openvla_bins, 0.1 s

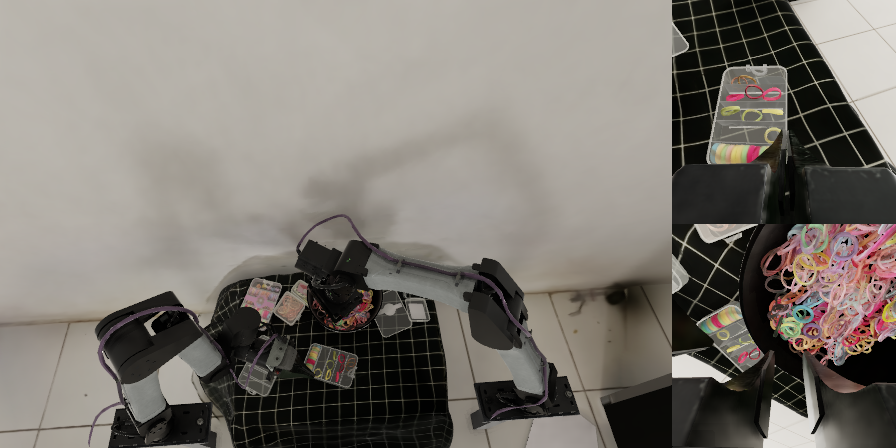R 6 209 945, -21 46 87, 75 -49 44, 26. L -59 339 932, 93 36 4, -29 81 -52, 1. Camera 993, -2 -54 -84

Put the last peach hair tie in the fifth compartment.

129 129 130 127 129 128 76 128 128 128 128 128 128 0
